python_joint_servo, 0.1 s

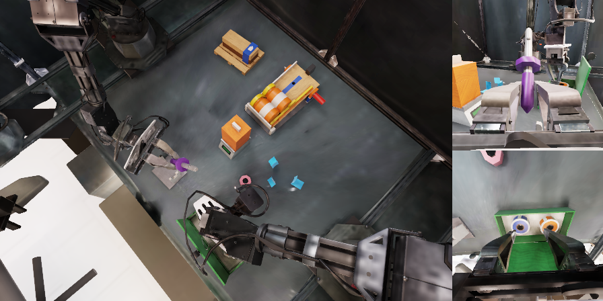R joints 32 10 24 0 55 127, -194 -164 59, 0 -1 -100, -10 -100 1, 60. L joints -46 34 32 114 85 -158, -168 31 116, 33 -94 10, -94 -33 0, 14. Camera -187 -190 793, 19 22 -96, 74 -67 -1
right.servo_j([0.559, 0.172, 0.417, 0.008, 0.961, 2.217])
right.gripper.move(0.060)
left.servo_j([-0.803, 0.596, 0.565, 1.994, 1.487, -2.754])
left.gripper.move(0.014)

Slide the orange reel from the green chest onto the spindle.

right.servo_j([0.666, 0.088, 0.546, 0.006, 0.907, 2.307])
left.gripper.move(0.000)
